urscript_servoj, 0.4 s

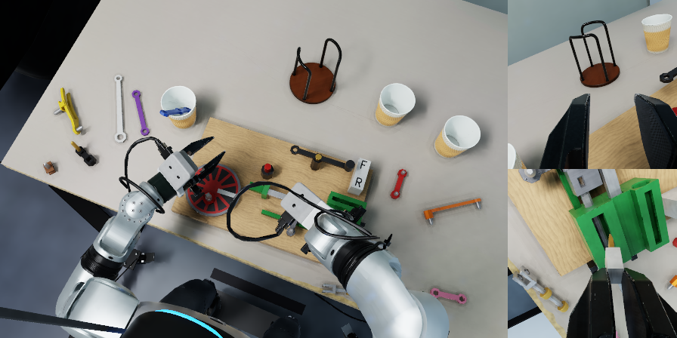R joints -138 -49 125 -20 103 54 0, 277 -100 140, 31 -3 -95, 91 -27 31, 8. L joints 1 28 4 -36 -12 23 -18, 314 147 159, 92 -38 -9, -39 -88 -25, 29. Camera 61 -52 944, 30 14 -94, 43 -90 0
servoj([-2.4000, -0.8555, 2.1828, -0.3433, 1.7922, 0.9396, -0.0043]) # right
rq_move(231) # right
servoj([0.0094, 0.4872, 0.0784, -0.6196, -0.2150, 0.4086, -0.3186]) # left
rq_move(166) # left

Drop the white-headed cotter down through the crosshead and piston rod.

servoj([-2.2775, -0.4617, 2.2205, 0.0828, 1.2994, 0.8371, 0.7285]) # right
rq_move(255) # right
rq_move(161) # left
